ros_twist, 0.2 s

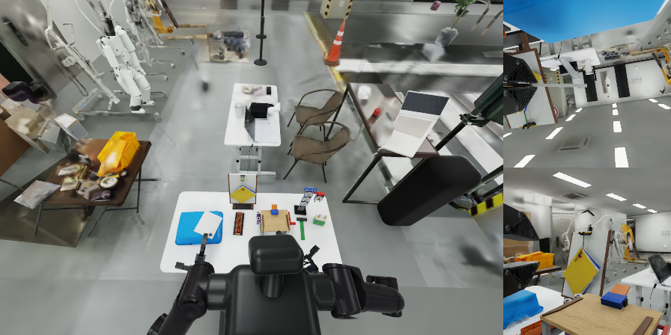R 328 -102 285, 81 58 -9, -8 -4 -100, 26. L 346 333 188, 100 -8 3, -4 -17 99, 4. Camera -81 67 1420, 62 -1 -79, 1 -100 2

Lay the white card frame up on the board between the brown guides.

right_twist: {linear: {x: 0.000, y: 0.000, z: 0.000}, angular: {x: 0.00, y: 0.00, z: 0.00}}
right_gripper: {position: 0.026}
left_twist: {linear: {x: 0.006, y: -0.118, z: 0.064}, angular: {x: 0.19, y: 0.02, z: -0.39}}
left_gripper: {position: 0.000}
